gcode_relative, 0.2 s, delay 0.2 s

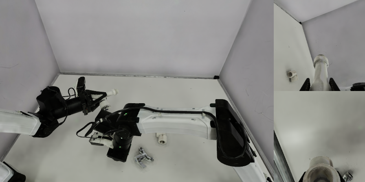R 140 69 90, 9 19 -98, 98 -20 6, 38. L 304 138 231, 50 -87 0, -31 -18 93, 27. Camera -165 -2 682, 75 1 -66, 3 -100 2

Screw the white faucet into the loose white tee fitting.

T1 G91 G1 X-0.1 Y-0.3 Z-10.6 A-0.7 B0.1 C-0.3 S0.0
T2 G91 G1 X-0.1 Y0.1 Z0.4 A0.0 B0.0 C0.0 S0.0
